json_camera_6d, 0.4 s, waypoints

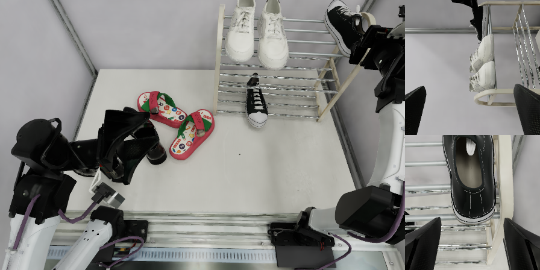R 453 -243 646, 12 -78 61, 99 10 -6, 62. L -114 -7 496, 99 -12 4, 3 51 86, 86. Camera 861, -1 -51 -86
{"right": {"position": [0.453, -0.243, 0.646], "rotation": [0.014, -0.616, -0.788, 0.993, 0.100, -0.060], "gripper": 0.062}, "left": {"position": [-0.114, -0.007, 0.496], "rotation": [0.124, 0.850, -0.512, 0.031, 0.513, 0.858], "gripper": 0.086}}

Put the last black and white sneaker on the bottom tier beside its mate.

{"right": {"position": [0.462, -0.288, 0.684], "rotation": [0.043, -0.713, -0.700, 0.989, 0.128, -0.069], "gripper": 0.062}, "left": {"position": [-0.114, -0.007, 0.496], "rotation": [0.124, 0.849, -0.513, 0.031, 0.513, 0.858], "gripper": 0.087}}
